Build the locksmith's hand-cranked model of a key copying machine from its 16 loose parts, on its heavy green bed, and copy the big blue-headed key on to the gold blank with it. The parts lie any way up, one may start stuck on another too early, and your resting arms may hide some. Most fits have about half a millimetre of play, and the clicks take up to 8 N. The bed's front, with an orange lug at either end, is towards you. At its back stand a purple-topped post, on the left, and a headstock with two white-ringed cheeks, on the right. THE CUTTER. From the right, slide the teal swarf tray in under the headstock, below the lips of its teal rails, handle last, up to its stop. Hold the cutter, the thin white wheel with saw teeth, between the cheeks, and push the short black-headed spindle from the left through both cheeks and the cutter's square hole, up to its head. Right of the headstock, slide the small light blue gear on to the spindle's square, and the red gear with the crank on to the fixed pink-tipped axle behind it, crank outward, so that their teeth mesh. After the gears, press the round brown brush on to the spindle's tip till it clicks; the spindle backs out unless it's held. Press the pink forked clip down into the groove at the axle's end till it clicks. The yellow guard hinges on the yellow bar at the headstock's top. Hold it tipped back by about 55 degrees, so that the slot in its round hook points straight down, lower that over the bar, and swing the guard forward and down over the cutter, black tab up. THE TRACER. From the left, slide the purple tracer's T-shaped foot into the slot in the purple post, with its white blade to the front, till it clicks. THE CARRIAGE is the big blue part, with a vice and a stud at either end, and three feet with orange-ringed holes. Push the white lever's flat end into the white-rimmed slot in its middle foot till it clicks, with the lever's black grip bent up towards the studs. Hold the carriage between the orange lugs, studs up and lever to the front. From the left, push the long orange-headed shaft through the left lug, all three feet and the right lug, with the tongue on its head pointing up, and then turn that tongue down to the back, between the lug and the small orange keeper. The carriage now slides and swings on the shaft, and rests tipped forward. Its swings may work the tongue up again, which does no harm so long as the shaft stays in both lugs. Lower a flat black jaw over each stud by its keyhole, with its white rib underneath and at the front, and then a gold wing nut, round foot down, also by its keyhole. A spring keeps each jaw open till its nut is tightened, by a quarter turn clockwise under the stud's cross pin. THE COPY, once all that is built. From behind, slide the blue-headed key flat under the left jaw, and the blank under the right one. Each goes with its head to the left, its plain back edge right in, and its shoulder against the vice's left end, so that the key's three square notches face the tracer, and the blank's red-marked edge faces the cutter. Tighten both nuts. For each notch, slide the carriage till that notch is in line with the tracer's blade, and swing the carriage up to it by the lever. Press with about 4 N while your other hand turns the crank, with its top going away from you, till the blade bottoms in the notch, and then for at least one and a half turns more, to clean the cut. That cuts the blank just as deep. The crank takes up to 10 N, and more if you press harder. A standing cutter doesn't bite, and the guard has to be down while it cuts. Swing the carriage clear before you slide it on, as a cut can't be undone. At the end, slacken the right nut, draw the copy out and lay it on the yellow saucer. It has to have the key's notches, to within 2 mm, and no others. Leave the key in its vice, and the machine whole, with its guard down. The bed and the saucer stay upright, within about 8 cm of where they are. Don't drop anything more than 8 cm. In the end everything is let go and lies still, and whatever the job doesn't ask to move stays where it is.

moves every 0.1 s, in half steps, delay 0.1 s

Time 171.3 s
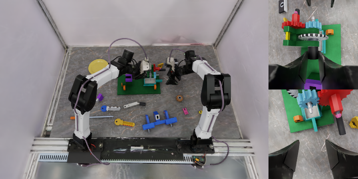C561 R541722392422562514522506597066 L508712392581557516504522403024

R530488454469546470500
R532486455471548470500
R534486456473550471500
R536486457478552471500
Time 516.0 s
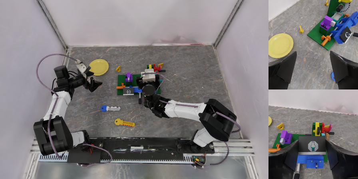C561 R510691377497506600600492504065 L438692378572530562565501424081

R514538456511502515490
R519540460511504515490
R525548456509504515490
R519538465506502511490
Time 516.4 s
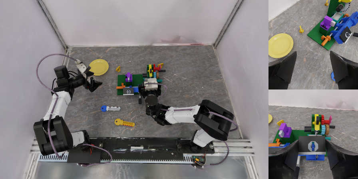C561 R511698371497503600600496503065 L438692378572530562565501424081

R519528476506502511490
R517520485506502511490
R516528487505502509490
R514528488504500506490
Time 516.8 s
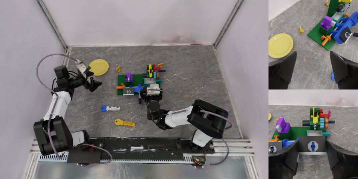C561 R513703368498501600600499502065 L438692378572530562565501424081

R512522492504500506490
R510514498
R509514499
R508516501
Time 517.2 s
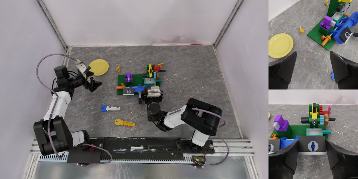C561 R514707368498500600600502502065 L438692378572530562565501424081

R510518502
R510516502
R513510501
R512506498
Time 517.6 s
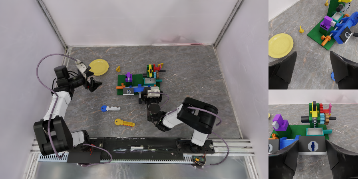C561 R513709369499499600600502501065 L438692378572530562565501424081

R510504496
R510506496
R510506496
R510504498
